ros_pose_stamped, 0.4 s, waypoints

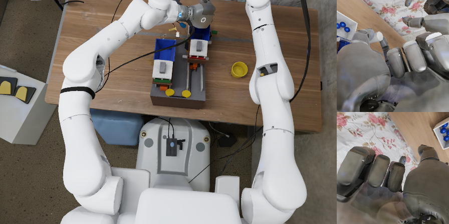R 814 -123 274, 13 -26 -96, -99 -6 -12, 32, tips -62 -140 236, -59 -181 237, -29 -143 139, -8 -144 134, 11 -149 126. L 718 -53 248, 86 -8 -50, -4 -99 10, 14, tips -60 155 218, -60 178 220, -33 153 124, -12 156 120, 8 161 112. Camera 107 43 1037, 20 2 -98, 8 -100 0
right_pose: {position: {x: 0.8144, y: -0.1231, z: 0.2745}, orientation: {x: 0.713, y: -0.686, z: 0.138, w: 0.046}}
right_gripper: {position: 0.0316}
right_thumb: {thumb_x: -0.0625, thumb_y: -0.1399, thumb_z: 0.2363}
right_index: {index_x: -0.0589, index_y: -0.1812, index_z: 0.2370}
right_middle: {middle_x: -0.0291, middle_y: -0.1429, middle_z: 0.1391}
right_ring: {ring_x: -0.0083, ring_y: -0.1435, ring_z: 0.1342}
right_little: {little_x: 0.0113, little_y: -0.1488, little_z: 0.1260}
left_pose: {position: {x: 0.7175, y: -0.0528, z: 0.2485}, orientation: {x: 0.866, y: 0.008, z: 0.498, w: 0.053}}
left_gripper: {position: 0.0138}
left_thumb: {thumb_x: -0.0603, thumb_y: 0.1548, thumb_z: 0.2179}
left_index: {index_x: -0.0603, index_y: 0.1785, index_z: 0.2196}
left_middle: {middle_x: -0.0329, middle_y: 0.1534, middle_z: 0.1236}
left_ring: {ring_x: -0.0117, ring_y: 0.1558, ring_z: 0.1201}
left_little: {little_x: 0.0082, little_y: 0.1613, little_z: 0.1123}

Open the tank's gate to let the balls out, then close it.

right_pose: {position: {x: 0.8145, y: -0.1231, z: 0.2745}, orientation: {x: 0.714, y: -0.685, z: 0.137, w: 0.046}}
right_gripper: {position: 0.0341}
right_thumb: {thumb_x: -0.0625, thumb_y: -0.1400, thumb_z: 0.2363}
right_index: {index_x: -0.0587, index_y: -0.1808, index_z: 0.2369}
right_little: {little_x: 0.0113, little_y: -0.1489, little_z: 0.1260}
left_pose: {position: {x: 0.7169, y: -0.0526, z: 0.2379}, orientation: {x: 0.866, y: 0.007, z: 0.497, w: 0.053}}
left_gripper: {position: 0.0000}
left_index: {index_x: -0.0601, index_y: 0.1780, index_z: 0.2194}
left_ring: {ring_x: -0.0117, ring_y: 0.1560, ring_z: 0.1198}
